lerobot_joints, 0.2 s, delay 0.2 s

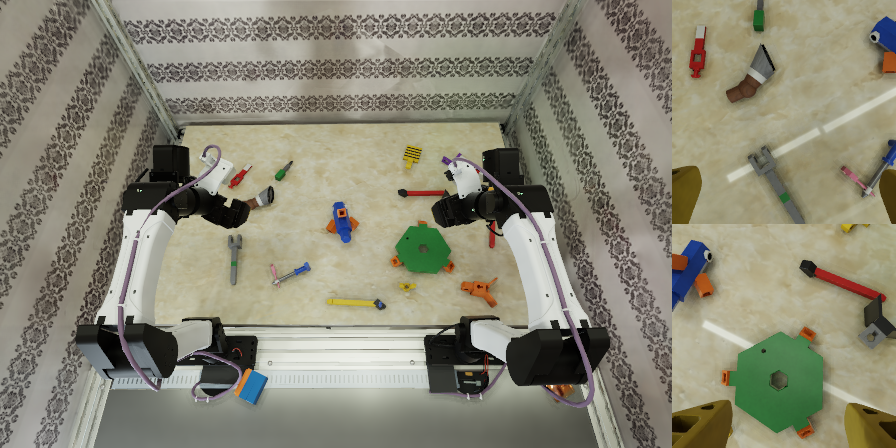R joints 1 66 68 -61 -15 -17, 273 -259 233, 47 27 -84, 41 -91 -6, 58. L joints 3 69 71 -62 16 25, 285 262 248, 49 -27 -83, -48 -88 0, 93. Camera -173 -11 966, 49 2 -87, 0 -100 -2
{"right_j1.pos": 1.1, "right_j2.pos": 66.1, "right_j3.pos": 67.5, "right_j4.pos": -61.2, "right_j5.pos": -14.6, "right_j6.pos": -17.4, "right_grip.pos": 62, "left_j1.pos": 3.2, "left_j2.pos": 68.5, "left_j3.pos": 71.3, "left_j4.pos": -61.7, "left_j5.pos": 16.5, "left_j6.pos": 24.7, "left_grip.pos": 100}

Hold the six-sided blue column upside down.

{"right_j1.pos": 23.7, "right_j2.pos": 69.9, "right_j3.pos": 55.2, "right_j4.pos": -42.4, "right_j5.pos": -7.3, "right_j6.pos": 19.1, "right_grip.pos": 61, "left_j1.pos": 3.2, "left_j2.pos": 68.5, "left_j3.pos": 71.3, "left_j4.pos": -61.7, "left_j5.pos": 16.5, "left_j6.pos": 24.7, "left_grip.pos": 100}
